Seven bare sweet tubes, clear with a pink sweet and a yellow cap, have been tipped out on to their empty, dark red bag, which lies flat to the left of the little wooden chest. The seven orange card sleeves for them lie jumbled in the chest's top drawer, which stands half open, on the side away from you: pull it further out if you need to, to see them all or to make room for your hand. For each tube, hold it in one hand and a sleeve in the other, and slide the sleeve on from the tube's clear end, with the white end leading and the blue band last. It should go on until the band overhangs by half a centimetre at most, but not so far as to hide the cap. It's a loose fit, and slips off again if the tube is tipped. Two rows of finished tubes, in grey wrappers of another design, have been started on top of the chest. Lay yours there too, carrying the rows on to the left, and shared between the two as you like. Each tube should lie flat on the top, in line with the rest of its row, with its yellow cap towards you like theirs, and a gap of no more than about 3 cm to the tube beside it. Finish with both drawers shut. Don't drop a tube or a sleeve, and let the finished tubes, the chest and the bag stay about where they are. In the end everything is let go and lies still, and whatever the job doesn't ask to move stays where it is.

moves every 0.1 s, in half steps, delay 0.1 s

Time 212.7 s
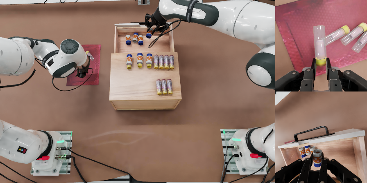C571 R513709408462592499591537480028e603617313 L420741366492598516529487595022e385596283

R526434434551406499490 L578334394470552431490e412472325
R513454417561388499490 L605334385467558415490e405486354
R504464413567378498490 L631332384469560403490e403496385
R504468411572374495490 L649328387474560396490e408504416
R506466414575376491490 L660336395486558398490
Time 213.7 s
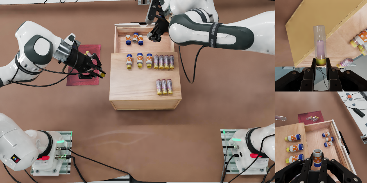C571 R511690381456589516511487599028e618597288 L461694333571567479562454563022e363592255

R511492376577414482490 L654434404551544444490
R509496365577420482490 L647440407558540450490
R504500358575428481490 L628454424554532459490
R502502354573434481490 L611466439547524466490
R504502367562446483490 L589482470531514477490
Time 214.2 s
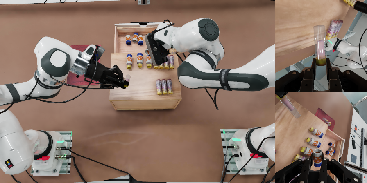C571 R509690358454582534457446573028e625592273 L487685316582553477557422527022e363592257

R507500385553456487490 L578498496517506485490e555492522
R511496419540468491490 L567506514510500490490
R510492445532478494490 L563510524505498493490
R508490467523488498490 L553510524503498494490
R504488478514494501490 L543506522503498494490
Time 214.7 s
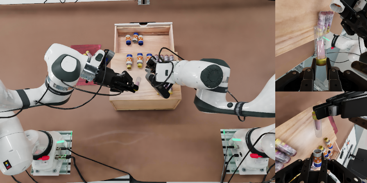C571 R509692341453576544438436544028e628591263 L496686315583551478555419519022e367592259

R504488489509496504490 L533500518503498494490
R501488492505498505490 L528496513501498492490
R501488494503500505490 L524492511501498492490
R501488492503500505490 L523492508501498492490
R501488492503500505490 L523492508501498492490
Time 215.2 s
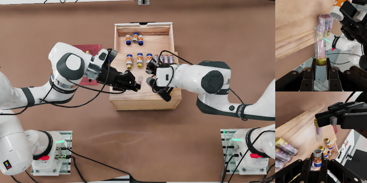C571 R509692341453576545437435542028e628591260 L497687316583551478555418519022e370591261

R501490492503500505490 L521494508501498494490
R503494494 L515498505
R503496496 L509500504
L504500503
hold
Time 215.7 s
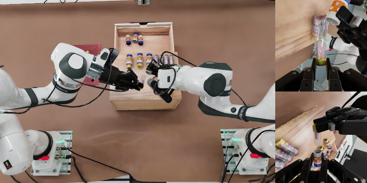C571 R509690339451574546438433541028e628591258 L500686317585549479553417519022e372591262

hold
L498496498
L499496496
L499496496
L499496496
L498496498
L496496497
L496496497
L496496497
L496496497
L496496497
L496498497
L496498497
L496500497
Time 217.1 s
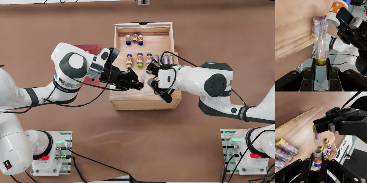C571 R509690339451574546438433541028e628591258 L500686317585549479552417519022e372591262

L496500497
L496502497
L496502497
L502502502
L507502507
L512504512500498500490
L515504517
L517504517
L518506522
L521506528
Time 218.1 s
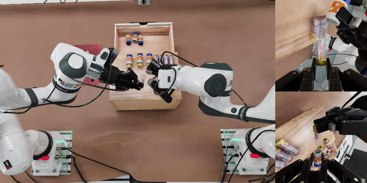C571 R509690339451574546438433541028e628591258 L500686317585548479552417519022e372591262

L525508531
L525510531
L526512533
L526514533
L528512536
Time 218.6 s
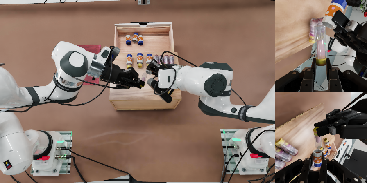C571 R509690339451574546438433541028e628591258 L501685319585548480552417519022e373591262

L525512531
L525512531
L524512535
L526510537
L528508538
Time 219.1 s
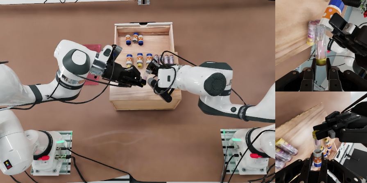C571 R509690340451574546438433542028e628591259 L503685320585548479552417519022e375591264

R497500495 L530506538
R495500493 L532502534
R496500491 L534500535
R494498491 L533500532504502503490
R494500491 L529504530508504501490
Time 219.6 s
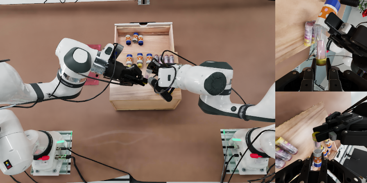C571 R509690341451574546438433542028e628591259 L505683322586547479551416519022e377591265

R497500493 L522510526513510498490
R495500493 L517514528520516493490
R496500491 L515516529522522490490
R496500491 L513516529523524488490
R496500491 L511518530523522488490
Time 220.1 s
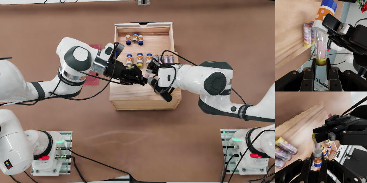C571 R509690341452574546438433542028e628591259 L504685322586545476548413508022e378591266

R496500491 L515514531518516491490
R495500493 L514514533518516493490
R497500493 L514516535518516493490
R497500495 L514516537520518491490
R497500495 L514516537518518493490
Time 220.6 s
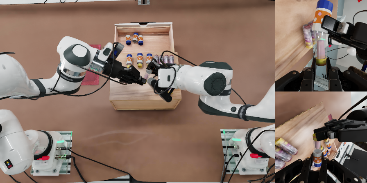C571 R509690340451574546438433541028e628591259 L503687323587541472542409496022e380592268

R499500496 L513518539518518493490
L511518541517518495490
L511518541517518495490
L513518541515516497490
R505504505 L515518541513514498490
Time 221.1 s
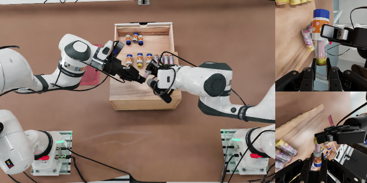C571 R508690339450574546438433541028e628591259 L502688325587538468535408485022e383592272

R509504508 L514518537512512500490
R510506510 L514518535510510502490
R510506510 L514516533506508503490
R510506510 L515516531506508503490
R511506508 L511516526503508505490
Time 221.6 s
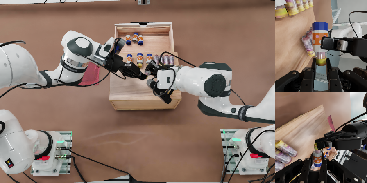C571 R508690339450574546438433541028e628591259 L504688329587538468533408481022e387593274

R509504506 L510514524503508505490
R506504503 L509514520503508505490
R504504501 L507514518503506505490
R504504499 L505514515503506505490
R502502498 L505512515503506505490
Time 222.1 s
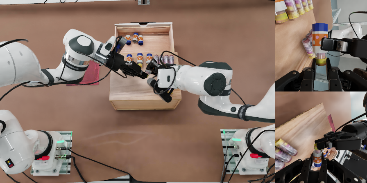C571 R509690340451574546438433541028e628591259 L505689330586538467533408480022e388593276

L506512513501506504490
L504510511
L503508507
L500508502
L496506497
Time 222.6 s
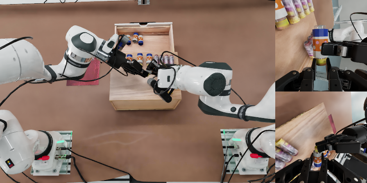C571 R509691340451574546438434542028e628591259 L506690333585539465533408478022e390594278

R498496500 L494504497
R498496500 L494502497
R498496500 L494502497
R500496500 L494502497
R500496500 L494502497
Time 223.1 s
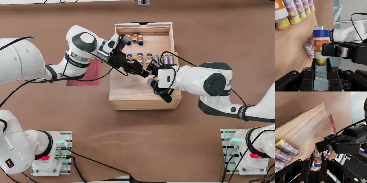C571 R509691339451574546438434542028e628591259 L506690332585540464534408479022e391594278

R500496500 L494502497
R500496500 L494502497
R500496500 L496502497
R500496500 L496502497
R500496500 L496500497
R500496500 L496500497
R500496500 L496500497
R500496502
R500494502
R501494504
R501496504
R501496504
R501496504
R503496505
R503496505 L498502498
R504498503 L497502493
R504498503 L497502495
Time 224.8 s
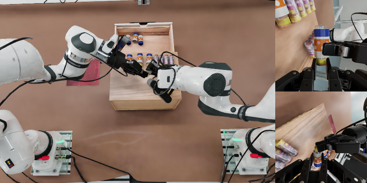C571 R509691339451574546438433541028e628591259 L505690332585540465534408479022e390594277

L499502496
hold
hold
hold
hold
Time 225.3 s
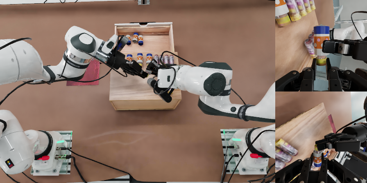C571 R509691340451574546438433542028e628591259 L505690331585540465534408479021e390594277

hold
L500502500502500500514
L500502500502500500514
L487496504500500500514
L477490506500500498509
R500504490499494492490 L447474523510506500500
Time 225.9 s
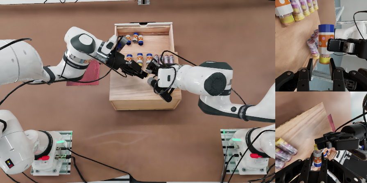C571 R509690340451574546438433541028e629591259 L504691332585541466535409479035e388594277

R499508482497488483490 L414468539520510502500
R500512467496472467490 L383478572545528510500
R498514467494472468490 L412474557538524505500
R494518456492460458490 L414478570552536507500
R493524448487446447490 L409492585561552523500
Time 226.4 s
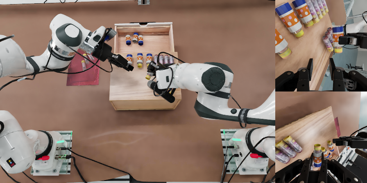C571 R511690336458582538423445533028e632591260 L485691343577555468539419456035e383593275

R493530440481432436490 L395504609570564539500
R487540439479428437490 L385506629565570555500
R480552445476430445490 L383510637557572563500
R471570470481450462490 L383520639546578570500
R469582492484470475490 L384532643537582574500
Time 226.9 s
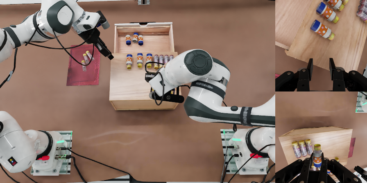C571 R514692323479596516402478499028e632591263 L459692363536590477533464413035e384594278

R470584507490486486490 L391556637526588570500
R476578508492494490490 L398574632516592566500
R478562510495496493490 L412604616504600554500
R476550510 L418626601494604546500
R477540512 L430644581484604530500
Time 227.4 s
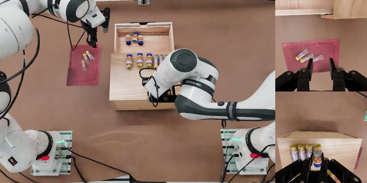C571 R513701322483598511401484495028e627592268 L437705385486598487484485402035e396600290

R477534512 L441656568479602516500
R479532512 L452656550475594502500e529560587
R479530512 L461650536475586491500e509554581
R479530512 L472628517477568483500
R481530513 L477606504479552480500
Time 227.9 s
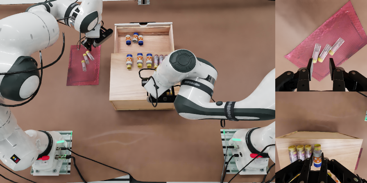C571 R511703322483598511402483494028e625592270 L426736394477597488431475432035e403609304

R486526512500498498514 L487576494486532485500
R492520511500500498506 L498558487490516490500
R497500508500502498506 L509538485491508492500
R502478502500506498500 L514528488493504495500
R504448509498522502500 L514520490493502495500
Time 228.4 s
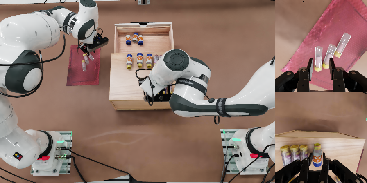C571 R509705324483598510402484494034e622593272 L423743394478597488424476440035e402611308

R508426514496536501500 L511518494493502495500
R510428543489568504500 L511516494493502495500
R512436567484592507500 L511516494493500495500
R511456594480616511500 L509516494493500495500
R506476611477628512500 L509516494493500495500
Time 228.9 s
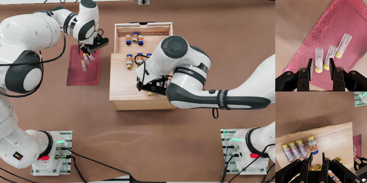C571 R508695334483598512408480534034e621593275 L424744393479597488423476441035e403612308

R499492618474636511511 L507512497495500495500
R490500620474638511511 L506506501
R486504621474638511511 L505500505
R484502619474638511500 L505496505
R485504615475636512500 L504496503
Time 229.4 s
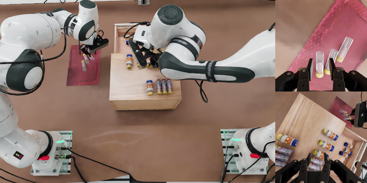C571 R507695358484598512471484594045e613598285 L425745393481597486423476441035e402613309

R484504611475638514500
R483510605475638514500
R482514598473638515500
R481520594472638517500
R477522589472638519500
